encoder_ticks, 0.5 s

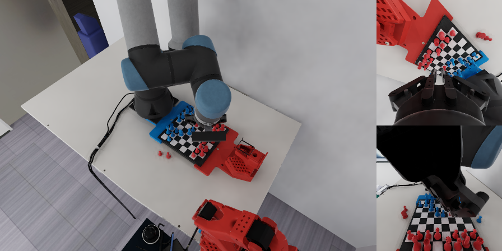R joints -221 -108 149 -107 -85 12, 221 11 93, -25 32 -91, -80 -59 1, 16. Camera 434 -363 720, -33 44 -83, 81 58 -1
-465,818,3739,829,1075,2183,16

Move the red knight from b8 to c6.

-298,848,3769,617,1093,2372,16
